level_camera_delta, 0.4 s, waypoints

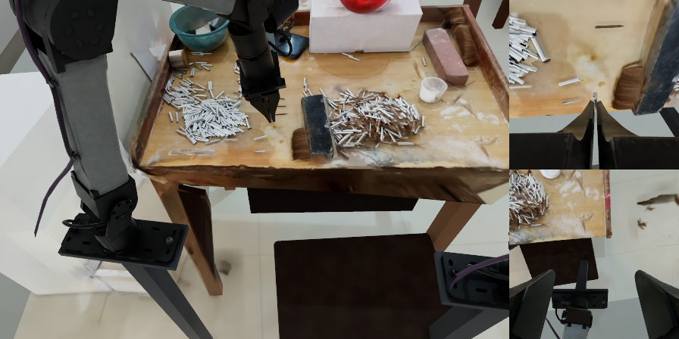R 434 238 452, 9 88 47, 99 -2 -15, 87. L -4 498 526, 16 98 15, 98 -17 4, 3. Camera 558, -6 79 61, 100 7 0

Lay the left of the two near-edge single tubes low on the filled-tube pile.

R500500500 L551491516502505499497
